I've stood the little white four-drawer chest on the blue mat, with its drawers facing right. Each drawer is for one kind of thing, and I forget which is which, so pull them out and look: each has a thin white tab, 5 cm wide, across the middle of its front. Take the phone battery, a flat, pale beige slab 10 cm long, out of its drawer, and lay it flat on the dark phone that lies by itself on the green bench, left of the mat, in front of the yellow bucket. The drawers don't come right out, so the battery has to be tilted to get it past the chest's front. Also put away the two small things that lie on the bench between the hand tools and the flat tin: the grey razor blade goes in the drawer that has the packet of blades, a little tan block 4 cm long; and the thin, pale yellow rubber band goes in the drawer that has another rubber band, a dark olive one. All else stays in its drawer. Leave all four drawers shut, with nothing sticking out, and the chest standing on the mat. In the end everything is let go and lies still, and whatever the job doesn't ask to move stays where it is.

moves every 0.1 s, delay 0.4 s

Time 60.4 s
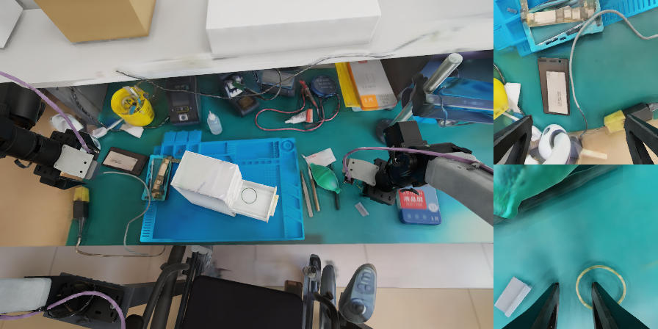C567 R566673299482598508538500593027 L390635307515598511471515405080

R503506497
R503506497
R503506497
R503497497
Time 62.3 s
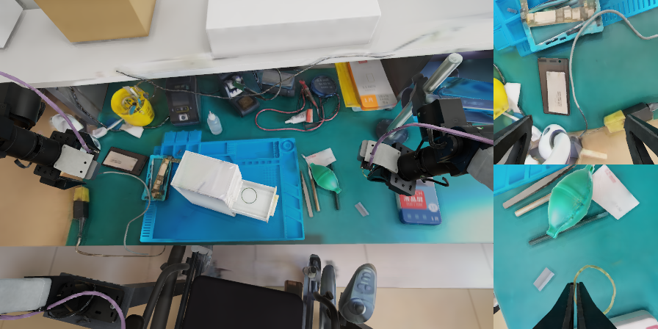C567 R563652300461591512535503593002 L390635307515598511471515405080

R497490501
R499498500
hold
R501503500
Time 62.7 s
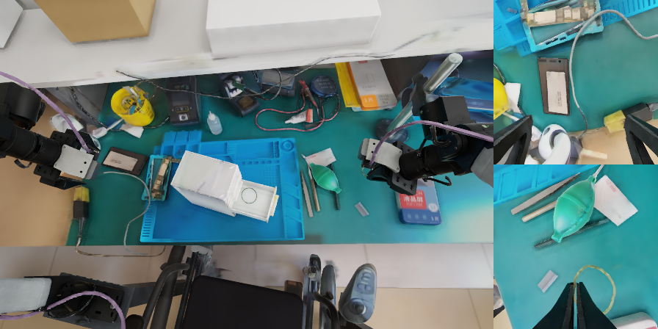C567 R561648300458590513535502594002 L390635307515598511471515405080

R501503500
R500503500
R500503500
R501502500
R501502500
R501502501
R500502500
R486500496501500502499
R472498491502499504499
R460495486502498506499
R466492489503498506499
R466488492504500507499
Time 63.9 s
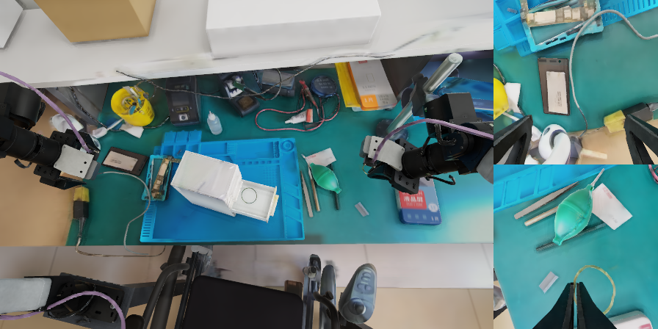C567 R561646300457589515535502594002 L390635307515598511471515405080

R465489492504501507499
R459490489504500508499
R466491491503500507499
R466490492504500507499
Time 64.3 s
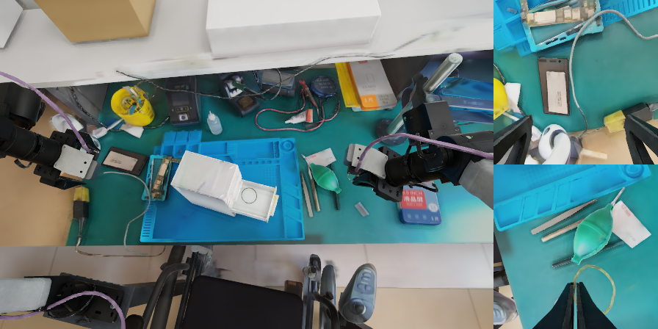C567 R551646295453588513532503595002 L390635307515598511471515405080

R465490492504501507499
R459489489504500508499
R466490492504500507499
R466489493504500508499
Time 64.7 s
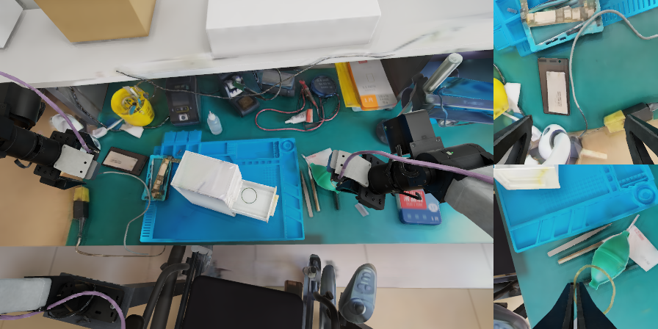C567 R540644292449585514531503595002 L390635307515598511471515405080

R465489493504501508499
R459489490504500508499
R466489492504500507499
R466489494505500507499
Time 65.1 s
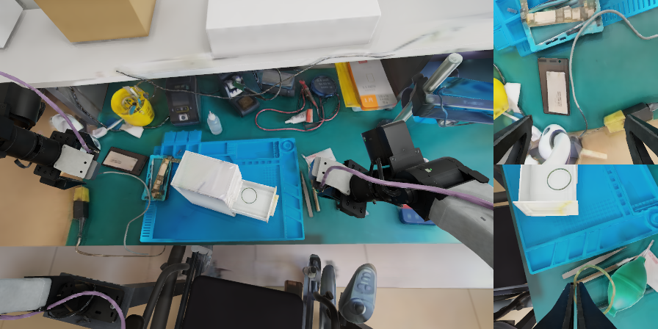C567 R529642288445582515530503595002 L390635307515598511471515405080

R465490495505501507499
R460490495505501508499
R455493498505501507499
R455496504505502505499
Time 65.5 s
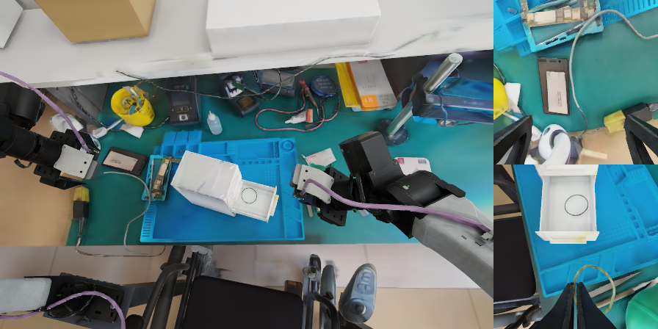C567 R518641284440579515529504596002 L390635307515598511471515405080

R465500510504503504499
R464506517504503502499
R462507523504503501499
R466505522505503501499
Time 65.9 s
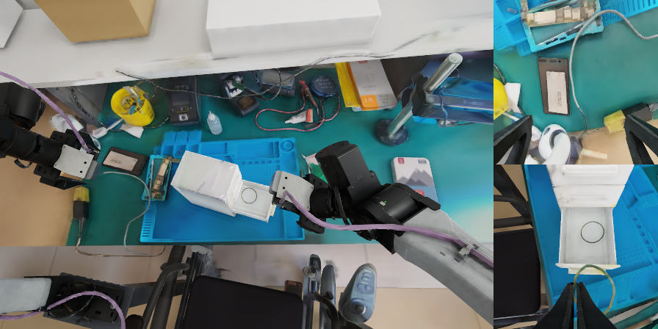C567 R507639281435575515527504596002 L390635307515598511471515405080

R478502516505503501499
R491499511505503501499
R496506511505503501499
R495514511504502501499
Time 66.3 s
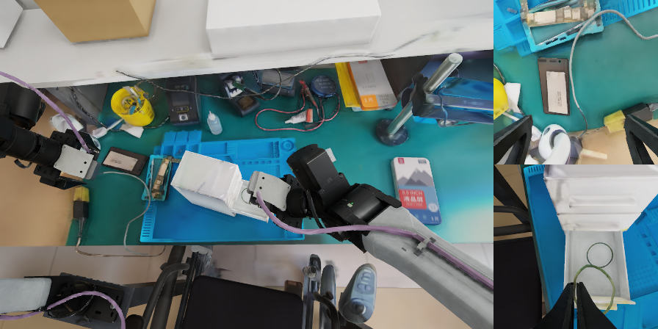C567 R495641282434574515527505596002 L390635307516598511471515405080

R496523509504501501499
R497532507
R499536505
R497533506503501500499
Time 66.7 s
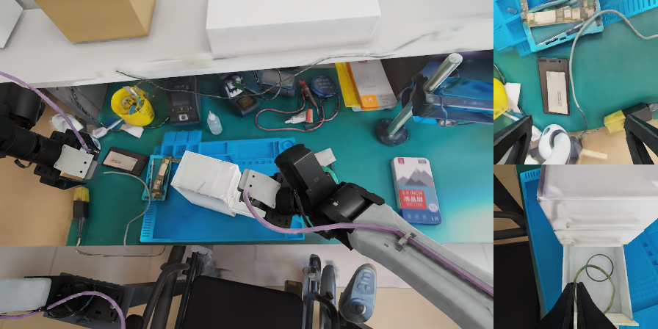C567 R491642283434573516528504596002 L390635307516598511471515405080

R497522506504501500499
R497513506504501501499
R498506506504501501499
R498505505503501500499
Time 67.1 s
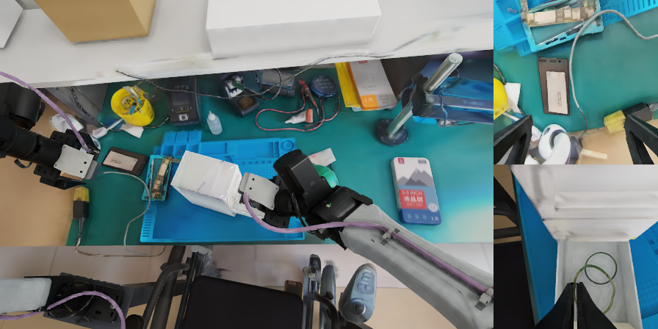C567 R491649284434573517529504596002 L390635307516598511471515405080

R499507503502501500514
R499507503502501499513
R500507502502501499510
R500506501
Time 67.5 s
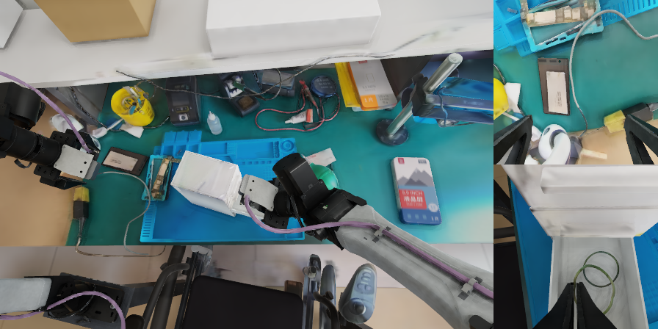C567 R490652285433572518529503596002 L390635307516598511471515405080

R500504500
hold
hold
hold
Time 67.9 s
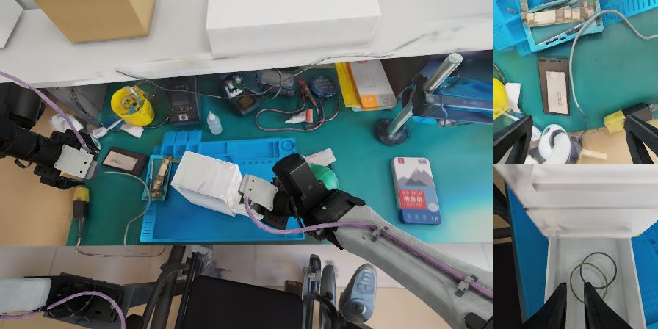C567 R490653285433572519529502596014 L390635307516598511471515405080

R505492498
R510483496
R516476495500500501500
R521468494
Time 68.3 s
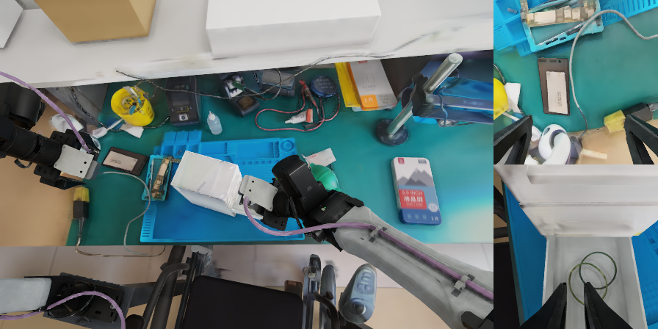C567 R490654286434572520530501595014 L390635307516598511471515405080

R525467496502499505529
R526472498503498508529
R523481497502498508515
R517484498503497508534
R510481500504496509533
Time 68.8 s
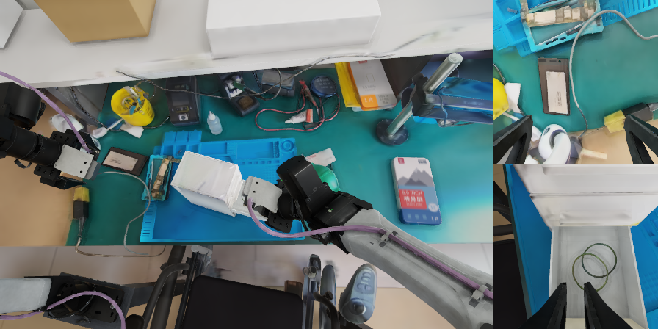C567 R494651284435573520531501595021 L390635307516598511471515405080

R507478501505496509517
R507478502506496509500
R506479501506497509500
R507480500506497508500
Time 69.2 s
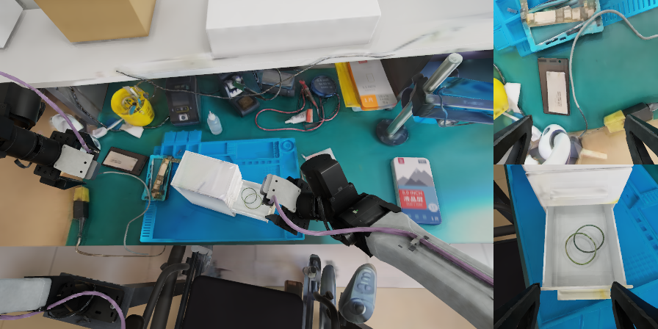C567 R502650284432571520532504595068 L390635307516598511471515405080

R507480501505497508500
R504479502505497507500
R502479502505497506500
R499480500505497505500
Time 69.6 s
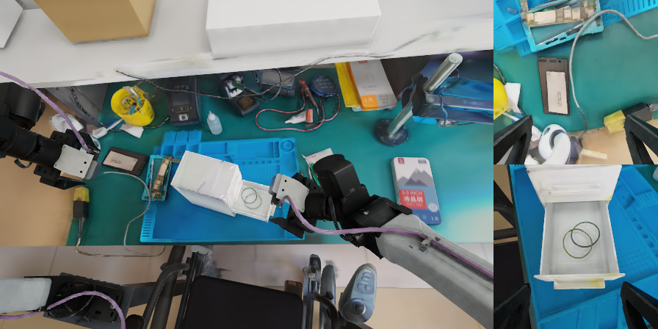C567 R505650284429568521532504595076 L390635307516598511471515405080

R499481499504497505500
R499482500504497504500
R499483500503497504500
R500485500503498503500
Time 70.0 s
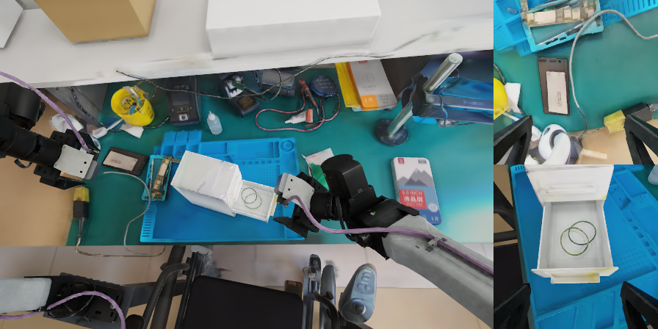C567 R507649285427565522532504595076 L390635307516598511471515405080

R500490500502499502500
R500495500
hold
hold
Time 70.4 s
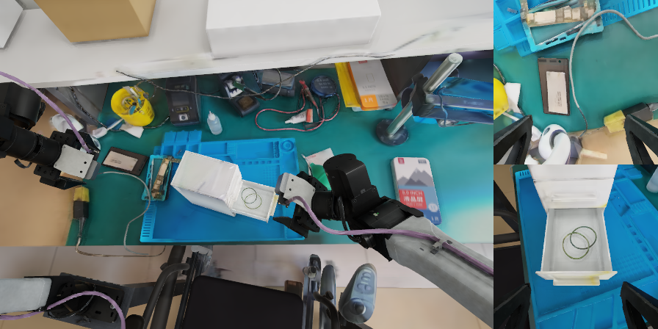C567 R506646284425562522530502595076 L390635307516598511471515405080

hold
hold
hold
hold
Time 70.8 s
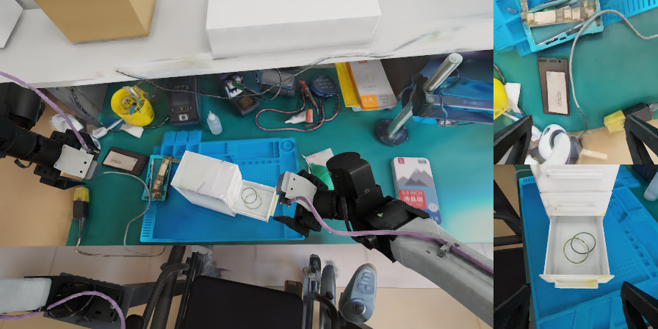C567 R506644284424561522529501596076 L390635307516598511471515405080

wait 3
R501516500501500504500
R502531500502500508500
R502537499502500509500
R497538501502501510500
R490529504504500512500
R483516507505500511500
R479508506504500508500
R474500507504500506500
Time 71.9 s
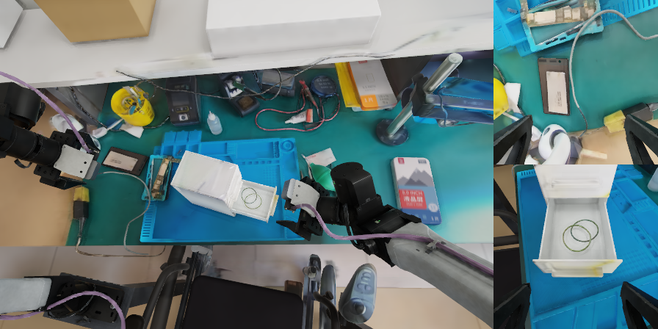C567 R508651283422558523530502595076 L390635307516598511471515405080

R469499506503500504500
R464501510
R462502515
R459502516
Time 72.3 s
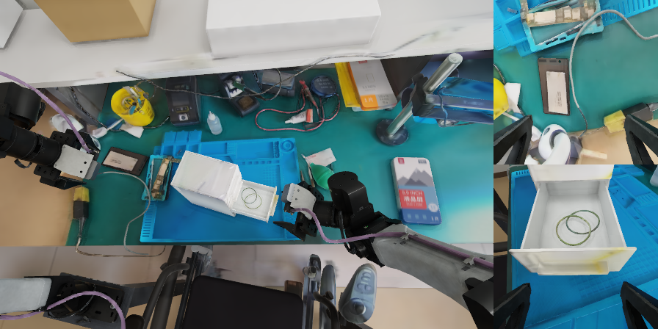C567 R506660285418551525531503595076 L390635307516598511471515405080

R458502517
R463501516
R469502514499503499500
R477501512498503499500
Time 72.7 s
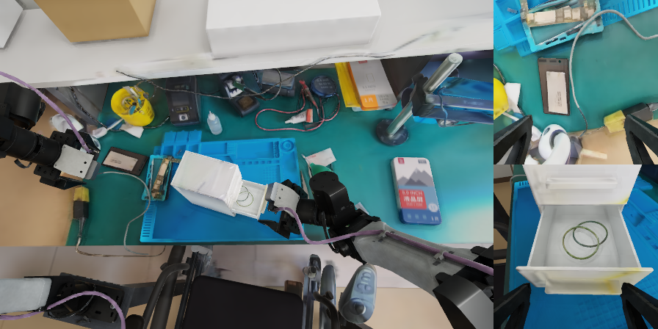C567 R495660286416549524528502596076 L390635307516598511471515405080

R482501510498503498500
R488504507498503498500
R492507504499502498500
R495509502
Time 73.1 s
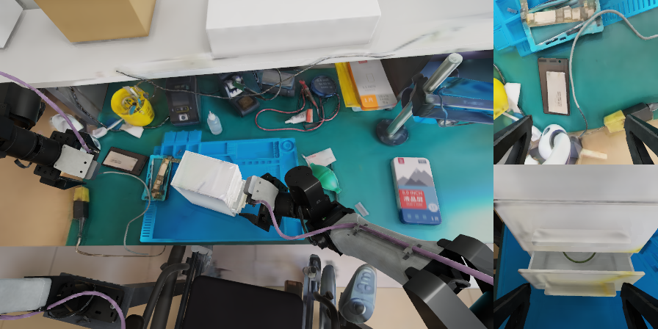C567 R484658290415547525528501596076 L390635307516598511471515405080

R496510501
R496509501
R496509501
R507508500
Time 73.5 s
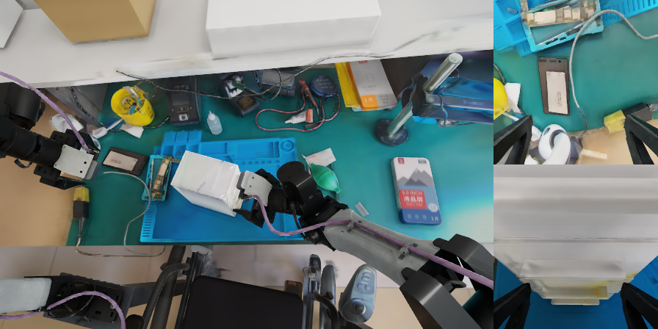C567 R481656292416547525529501596076 L390635307516598511471515405080

R519506498
R519503498
R520508496
R517504498
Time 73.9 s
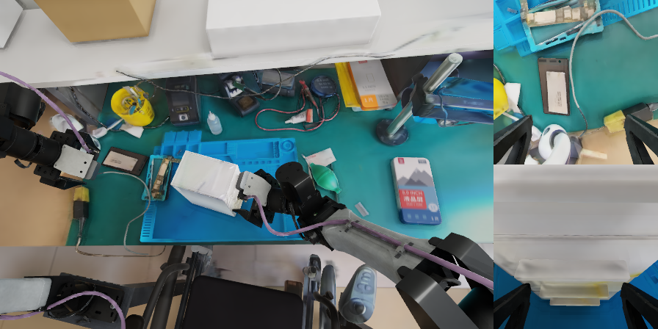C567 R481657292416548526530501596076 L390635307516598511471515405080

R513502496502498502500
R509503496502498503500
R505503496503498503500
R504506496502498503500
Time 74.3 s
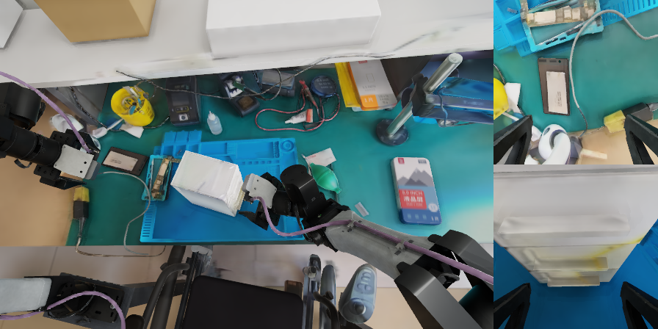C567 R485662292418551526532503595076 L390635307516598511471515405080

R504509496501498502500
R505511495
R505511495
R506511495
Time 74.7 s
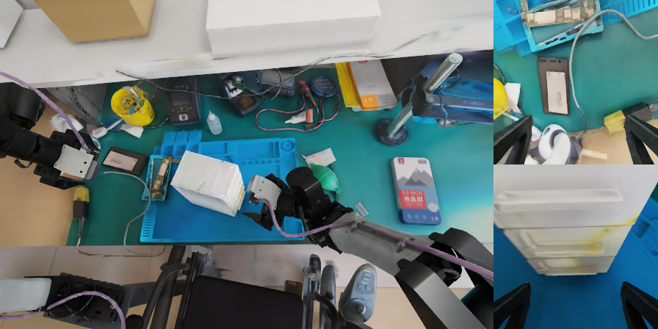C567 R487663291418550527532502595076 L390635307516598511471515405080

R505508496
R505505496
R505503496
R505502496
